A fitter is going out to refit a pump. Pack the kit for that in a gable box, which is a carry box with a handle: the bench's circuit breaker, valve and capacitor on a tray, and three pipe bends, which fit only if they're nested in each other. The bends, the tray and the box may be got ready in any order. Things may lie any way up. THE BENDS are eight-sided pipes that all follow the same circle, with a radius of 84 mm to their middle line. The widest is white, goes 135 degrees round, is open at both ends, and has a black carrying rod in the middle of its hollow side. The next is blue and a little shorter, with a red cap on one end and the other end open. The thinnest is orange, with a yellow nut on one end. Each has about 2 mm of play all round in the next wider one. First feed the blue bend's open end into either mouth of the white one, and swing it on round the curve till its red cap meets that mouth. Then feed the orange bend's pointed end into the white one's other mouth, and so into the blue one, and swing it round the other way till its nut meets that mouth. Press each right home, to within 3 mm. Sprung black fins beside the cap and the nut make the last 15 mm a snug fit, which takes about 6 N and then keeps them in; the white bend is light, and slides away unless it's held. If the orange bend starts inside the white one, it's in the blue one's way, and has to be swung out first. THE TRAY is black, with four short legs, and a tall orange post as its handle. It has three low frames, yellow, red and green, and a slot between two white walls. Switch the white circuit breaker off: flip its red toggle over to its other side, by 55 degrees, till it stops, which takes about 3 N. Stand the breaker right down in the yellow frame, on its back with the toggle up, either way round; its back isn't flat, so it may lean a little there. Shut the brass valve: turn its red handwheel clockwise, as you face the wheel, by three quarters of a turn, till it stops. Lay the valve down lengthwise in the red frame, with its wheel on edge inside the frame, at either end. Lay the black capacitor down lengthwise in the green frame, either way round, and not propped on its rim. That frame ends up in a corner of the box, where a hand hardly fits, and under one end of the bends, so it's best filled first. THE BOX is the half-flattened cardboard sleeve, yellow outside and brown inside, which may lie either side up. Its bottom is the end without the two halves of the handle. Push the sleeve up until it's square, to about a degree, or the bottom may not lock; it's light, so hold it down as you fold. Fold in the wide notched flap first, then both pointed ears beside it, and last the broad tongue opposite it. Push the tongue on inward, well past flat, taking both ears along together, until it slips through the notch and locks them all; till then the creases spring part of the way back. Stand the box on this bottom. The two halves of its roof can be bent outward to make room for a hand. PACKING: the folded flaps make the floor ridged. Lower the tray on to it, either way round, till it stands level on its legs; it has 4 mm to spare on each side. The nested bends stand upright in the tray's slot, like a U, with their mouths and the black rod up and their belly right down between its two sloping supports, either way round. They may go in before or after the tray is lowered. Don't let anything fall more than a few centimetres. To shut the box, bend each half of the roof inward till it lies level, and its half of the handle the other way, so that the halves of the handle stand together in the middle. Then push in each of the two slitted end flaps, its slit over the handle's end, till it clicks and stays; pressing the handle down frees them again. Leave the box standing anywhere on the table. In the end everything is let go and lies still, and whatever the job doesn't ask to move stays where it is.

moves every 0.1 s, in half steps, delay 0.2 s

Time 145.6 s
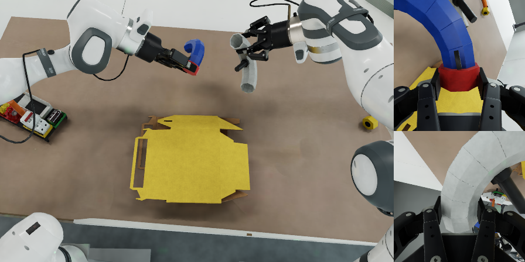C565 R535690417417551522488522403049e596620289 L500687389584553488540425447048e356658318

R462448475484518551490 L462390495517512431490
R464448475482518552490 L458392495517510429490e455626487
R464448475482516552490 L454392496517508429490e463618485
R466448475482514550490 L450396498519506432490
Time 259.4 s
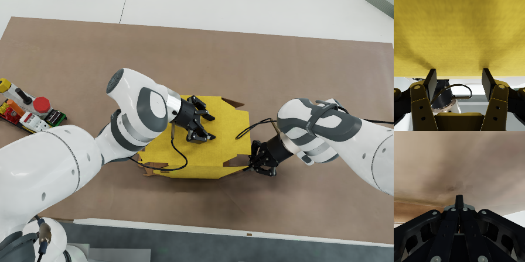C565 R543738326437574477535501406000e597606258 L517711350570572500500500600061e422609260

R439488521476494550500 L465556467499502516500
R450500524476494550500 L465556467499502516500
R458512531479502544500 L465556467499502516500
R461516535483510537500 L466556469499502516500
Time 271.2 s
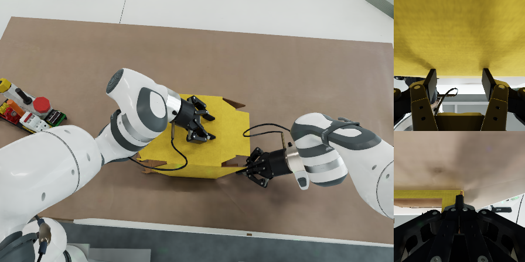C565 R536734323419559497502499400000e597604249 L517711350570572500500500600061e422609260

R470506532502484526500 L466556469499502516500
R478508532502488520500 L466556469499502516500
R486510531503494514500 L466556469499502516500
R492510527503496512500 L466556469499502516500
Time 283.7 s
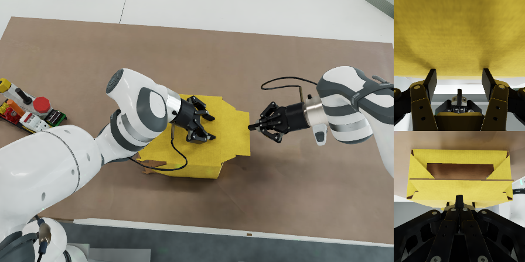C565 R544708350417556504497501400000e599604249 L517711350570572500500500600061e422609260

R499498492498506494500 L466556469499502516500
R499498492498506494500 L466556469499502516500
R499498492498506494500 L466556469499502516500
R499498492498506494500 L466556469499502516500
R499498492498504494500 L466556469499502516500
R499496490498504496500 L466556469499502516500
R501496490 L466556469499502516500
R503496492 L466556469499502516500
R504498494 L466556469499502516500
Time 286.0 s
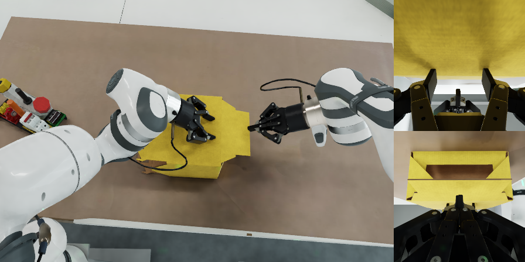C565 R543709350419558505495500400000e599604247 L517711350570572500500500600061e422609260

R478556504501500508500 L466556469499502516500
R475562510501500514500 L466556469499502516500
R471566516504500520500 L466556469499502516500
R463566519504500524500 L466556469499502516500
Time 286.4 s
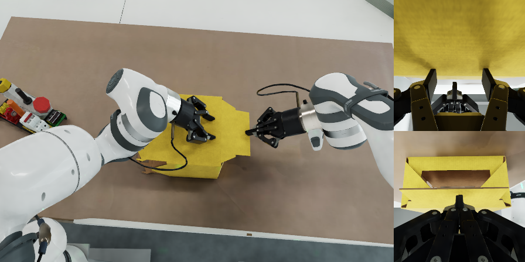C565 R542713347419559504494499400000e599604248 L517711350570572500500500600061e422609260

R457564519504500524500 L466556469499502516500
R449556520504500526500 L466556469499502516500
R443548520504498526500 L466556469499502516500
R440536523504498530500 L466556469499502516500
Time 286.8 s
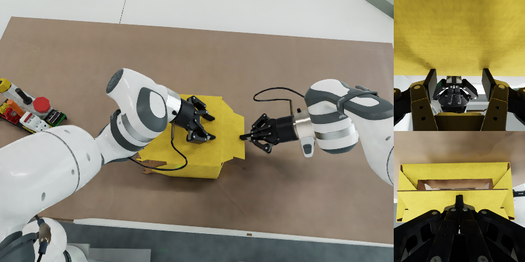C565 R538721347415552505494499400000e599606257 L517711350570571500500500600061e422609260

R434530523505498534500 L466556469499502516500
R432524523505498536500 L466556469499502516500
R434520525505500536500 L466556469499502516500
R436512527505500534500 L466556469499502516500
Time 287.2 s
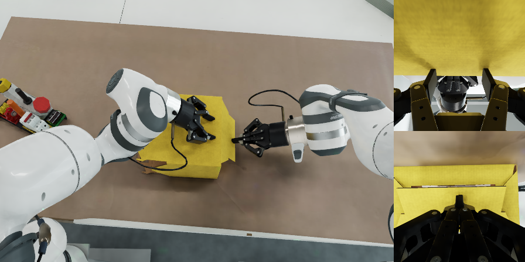C565 R532726347410543505494499400000e598608266 L517711350570571500500500600061e422609260

R438506527507500534500 L466556469499502516500
R440500527506500532500 L466556469499502516500
R440496527506500532500 L466556469499502516500
R444492526506502526500 L466556469499502516500
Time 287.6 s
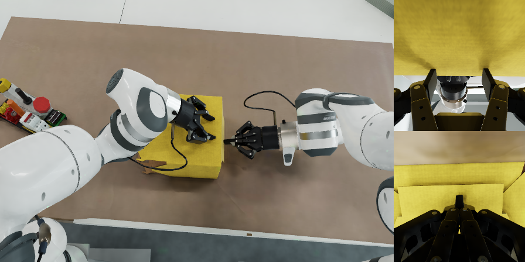C565 R526729347405531504495498400000e598612274 L517711350570571500500500600061e422609260

R448490528506502520500 L466556469499502516500
R454488528507502515500 L468554470501502516500
R458488527507502514500 L466554471501502516500
R456486527507502514500 L466554471501502516500
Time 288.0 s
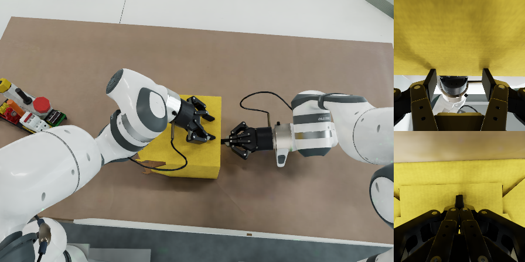C565 R521729348403524504495497400000e598614278 L517711350570571500500500600061e422609260

R450482528507502514500 L466554471501502516500
R446480528507502514500 L466554471501502516500
R444478528507502512500 L466554471501502516500
R448480528507502512500 L466554471501502516500
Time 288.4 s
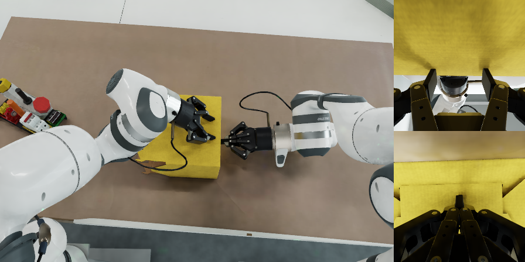C565 R521728348403524504495497400000e597614278 L517711350570571500500500600061e422609260

R456482525507502512500 L466554471501502516500
R466486527505502512500 L466554471501502516500
R470488526505504510500 L466554471501502516500
R470488526505504510500 L466554471501502516500
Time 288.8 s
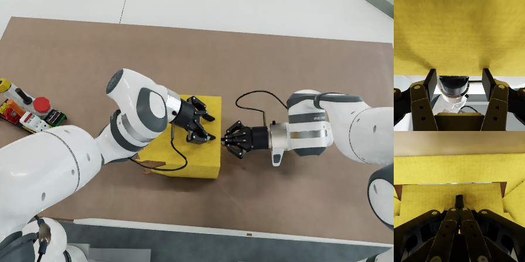C565 R518727348403523504496498400000e597614278 L517711350570571500500500600061e422609260

R470488526505504510500 L466554471501502516500
R470488526505504510500 L466554471501502516500
R470488526505504510500 L466554471501502516500
R474490524505502510500 L466554471501502516500
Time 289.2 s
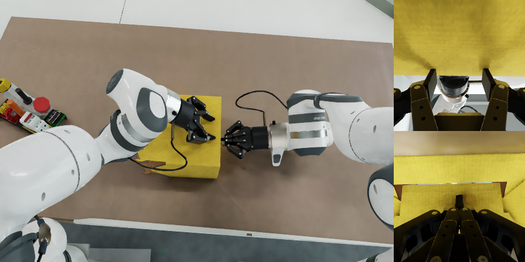C565 R518727348403523504496498400000e597614278 L517711350570571500500500600061e422609260

R485496519505502508500 L466554471501502516500
R495500512 L466554471501502516500
R501502508 L466554471501502516500
R502500506 L466554471501502516500
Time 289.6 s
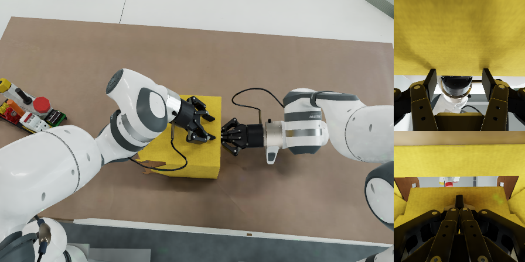C565 R513726350402520505494499400000e596615280 L517711350570571500500500600061e422609260

R502498504 L466554471501502516500
R502498504 L466554471501502516500
R502498504 L466554471501502516500
R532492502 L466554471501502516500
R562486499 L466554471501502516500
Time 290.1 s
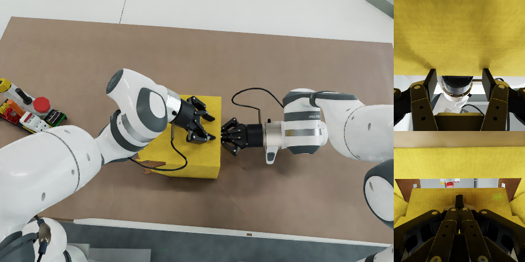C565 R513726351402520506494500400000e596615280 L517711350570571500500500600061e422609260

R580482498 L466554471501502516500
R602478490 L466554471501502516500
R613474481 L466554471501502516500
R612472473 L466554471501502516500
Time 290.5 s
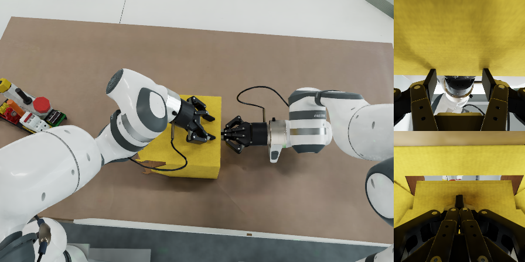C565 R518725353402517507493500400000e598615280 L517711350570571500500500600061e422609260

R612468467498496496500 L466554471501502516500
R611466461498496494500 L466554471501502516500
R609464460496496494500 L466554471501502516500
R609462460494498494500 L466554471501502516500
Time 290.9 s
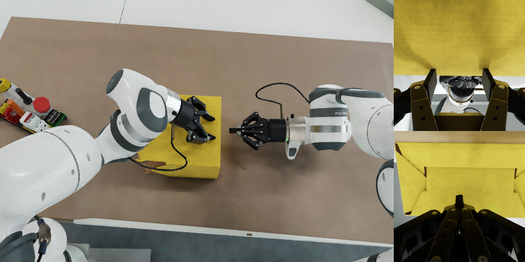C565 R532721354402516507493502400000e602614278 L517711350570571500500500600061e422609260

R609462458492498495500 L466554471501502516500
R605464458492498495500 L466554471501502516500
R599468458492498495500 L466554471501502516500
R589472459492498495500 L466554471501502516500
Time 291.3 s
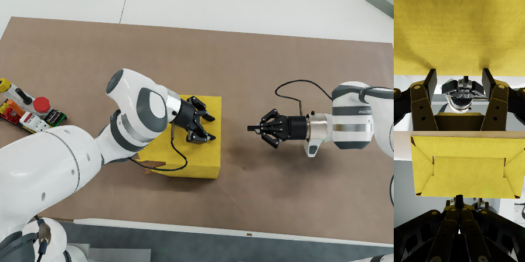C565 R546715354402516507493503400000e605611274 L517711350570571500500500600061e422609260

R577478460492498497500 L466554471501502516500
R559484461492498497500 L466554471501502516500
R551488462492496497500 L466554471501502516500
R545490464492496495500 L466554471501502516500
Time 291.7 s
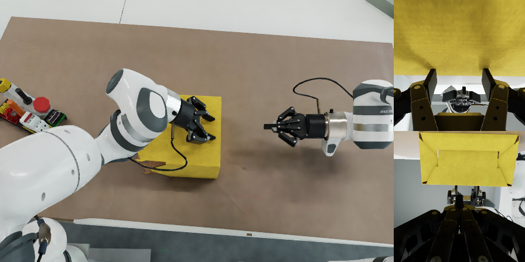C565 R557711353402516508493503400000e608610270 L517711350570571500500500600061e422609260

R545490464492496495500 L466554471501502516500
R544490469492496495500 L466554471501502516500
R542490469492498495500 L466554471501502516500
R540492471492498495500 L466554471501502516500
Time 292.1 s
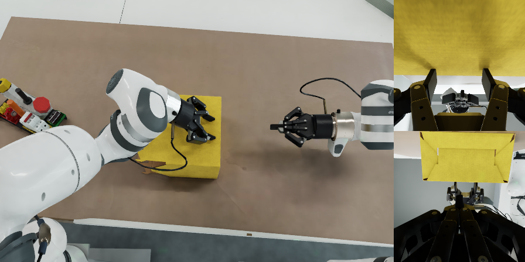C565 R560710352402516507493503400000e609610269 L517711350570571500500500600061e422609260

R540492469492498495500 L466554471501502516500
R540492469492496495500 L466554471501502516500
R534494469492496495500 L466554471501502516500
R528496470492496495500 L466554471501502516500
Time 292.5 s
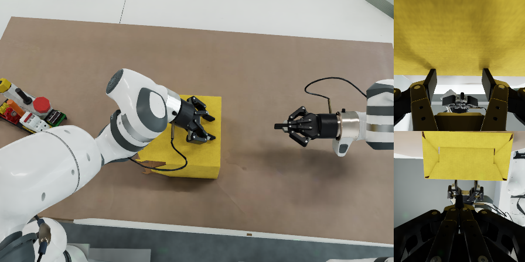C565 R564708352402516508493503400000e609609269 L517711350570571500500500600061e422609260

R524498470492496495500 L466554471501502516500
R522500470492496495500 L466554471501502516500
R522500470492498497500 L466554471501502516500
R522500470492498497500 L466554471501502516500
R522500470492498497500 L466554471501502516500
R522500470492498497500 L466554471501502516500
R522500470492498495500 L466536471501502516500
R520498472494498496500 L466516471501502516500
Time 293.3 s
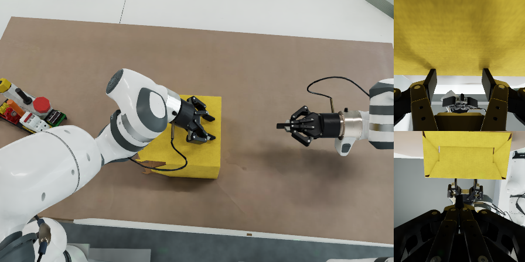C565 R565708352402516507493503400000e609609268 L517711350570571500500500600061e422609260

R512498479 L466496473501502516500
R505500482 L468476478501500516500
R503502482 L451460494513510511527
R503502482 L434448509522518504527
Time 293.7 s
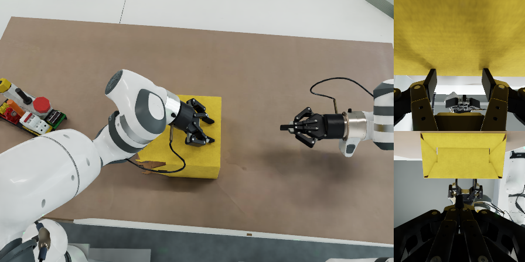C565 R567707350402517506494501400000e610609268 L516711347569572497503501600061e422609257

R503502482 L419444514530526498526
R503502482 L413446517534530495514
R503502482 L411448513535532491500
R501500486 L414450509537532491500
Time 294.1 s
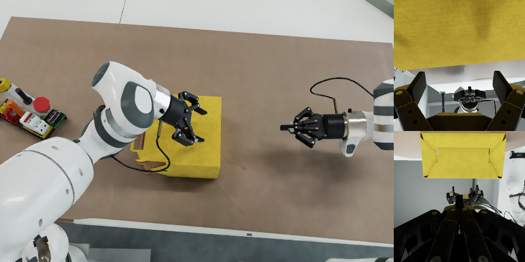C565 R567707350402517506494501400000e610609267 L511705348570571497511493599085e424609250

R501498490 L414454505537532489500
R502498496 L414456503539530489500
L412462501539530489500
L410464499539530487500e491502467
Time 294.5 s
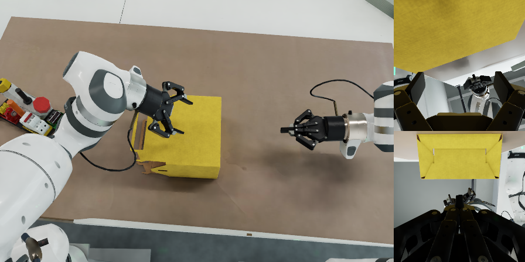C565 R567708348402518505494500400000e610609266 L497697352575566496530471591087e421609247

L409470497539528487500
L407476495539528487500
L407482493539528489500
L405486491539528491500
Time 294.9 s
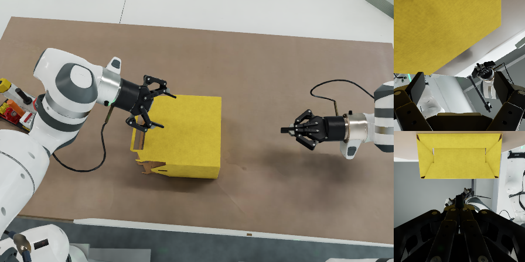C565 R567707348402518505494500400000e610609266 L485692354581559497540450577087e419608246

L403494489539528491500
L399502488540528493500
L399514490539528491500
L401524490537528491500
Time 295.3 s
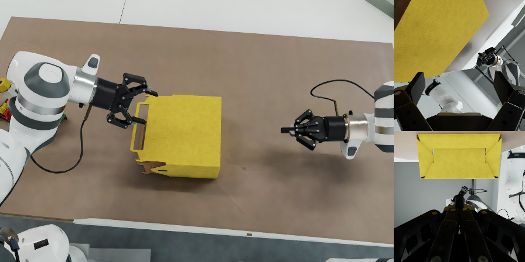C565 R568707348402518506494500400000e610609266 L474690355585552497543433560087e416608246

L415546492537528489500
L429562493537528489500
L455574493535526487500
L473572494529524490500
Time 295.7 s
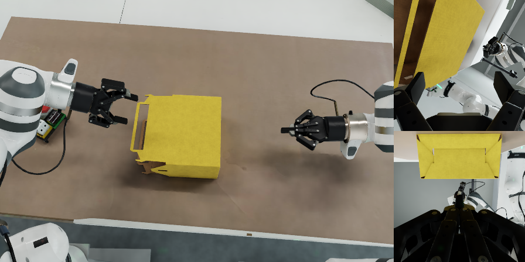C565 R568708348402518505494500400000e610609266 L460692355588547499544417534087e413607249

L486564495523520490500
L492552501519514492500
L494542502516510495500
L496534504514508495500
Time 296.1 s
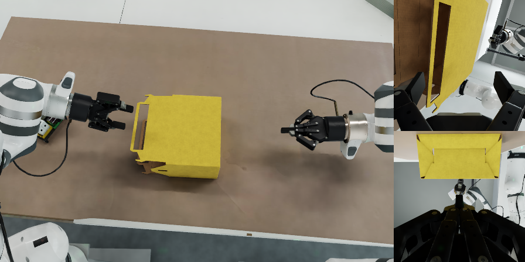C565 R568708348402518505494500400000e610609266 L457702354591541496541410514087e409606258

L498526504512506497500
L500522504510504497500
L502520506510504497500
L504520506510504497500
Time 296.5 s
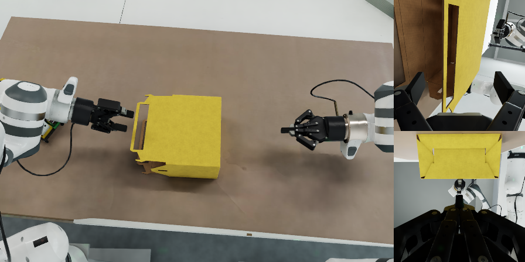C565 R568708348402518505494500400000e610609266 L457707354592539495539408505087e406606263

L506522506508502497500
L504516506
L504512504
L502506504
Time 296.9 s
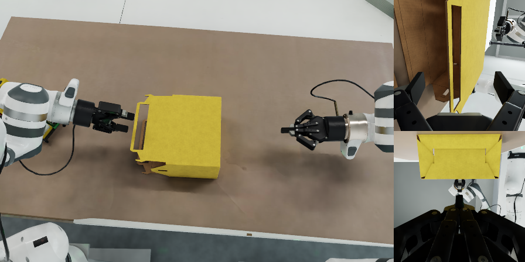C565 R568708348402518506494500400000e610609266 L457709354592538494538408499087e405606266

L500504504
L500504504
L500504504
L500504504
L500504504
L500502504
hold
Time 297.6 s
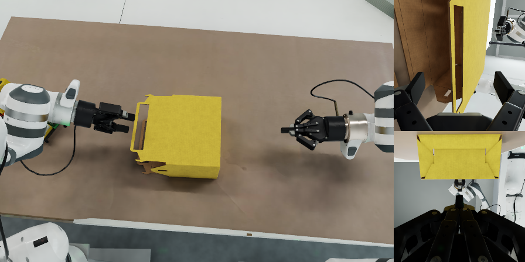C565 R568708348402518506494500400000e610609266 L457711354593538495538407498087e404606267

hold
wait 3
L520500500
L540500499
L538500497
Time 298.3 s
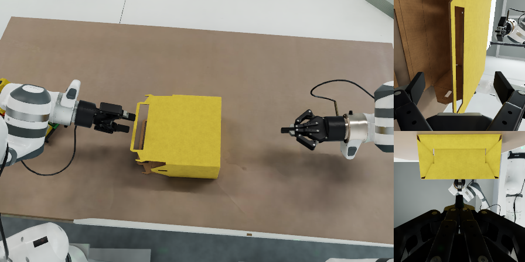C565 R568708348402518506494500400000e610609266 L457711354592538495538407498087e404606267

L542502495
L540500495
L540500495
L530500494
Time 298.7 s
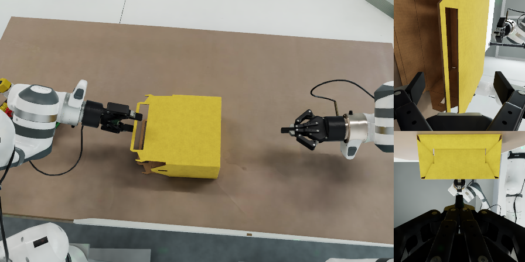C565 R568708348402518506494500400000e610609266 L463711355593537495537407498087e405606267

L526500494
L522500494
L522498496
L524498496
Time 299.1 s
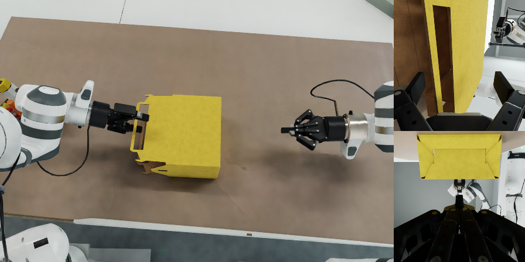C565 R568708348402518506494500400000e610609266 L468711354593537495537407497087e406606267

L518498497
L520498496
L520498496
L518498497
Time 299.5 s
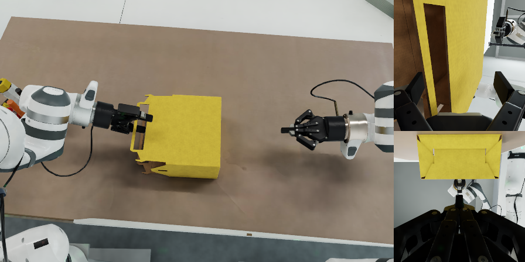C565 R568708348402518506494500400000e610609266 L470711354593537495537407497087e407606267

L512498497
L508498497
L506498498
L504498500
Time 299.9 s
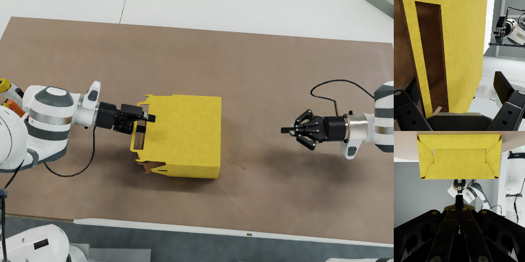C565 R568708348402518506494500400000e610609266 L472711354593537495537407497087e407606266

L504498498
L506498498
L506498498
L506496498
L506498498
L506498498
L506494498496500500460
L504492498496500500460
L506490498496500500460
L506488498496500500460
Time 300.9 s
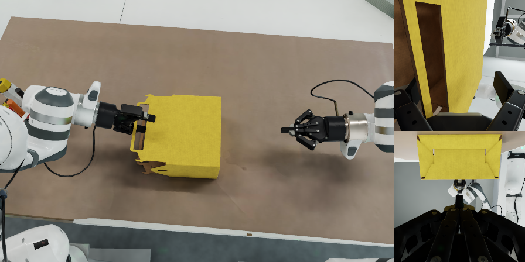C565 R568708348402518506494500400000e610609266 L472711354593537495537407497079e407606266

L506486498496500500460
L506482498496500500460
L506480498496500500463
L506478498496500500477
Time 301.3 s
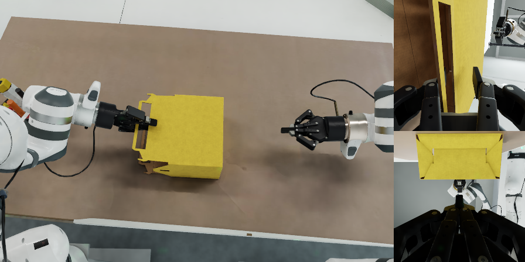C565 R568708348402518506494500400000e610609266 L472711354593537495537407497030e407606266

L506476498496500500492
L504474498496500500495
L496458496497500512495
L486442497500500522495
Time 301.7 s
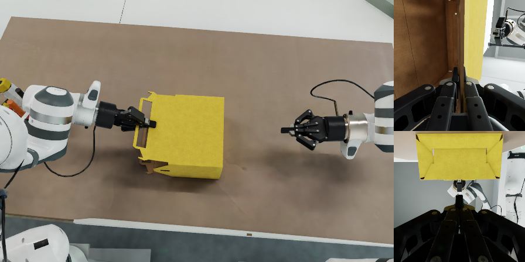C565 R568708348402518506494500400000e610609266 L472711354593537495537407497005e407606266

L458440495500502526495
L429448491500502526496
L405458489500502522496
L393466488499502518496
